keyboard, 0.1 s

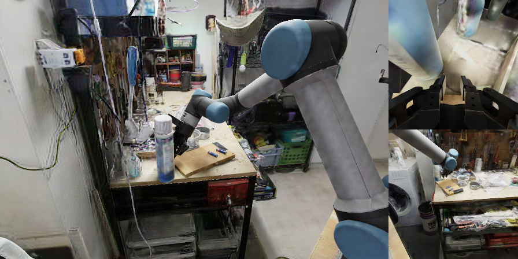R -107 506 788, -49 81 -34, -57 0 82, 24. Camera 560, -1 44 90, 100 1 0

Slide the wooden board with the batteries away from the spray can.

> a2 f6 s1 x1
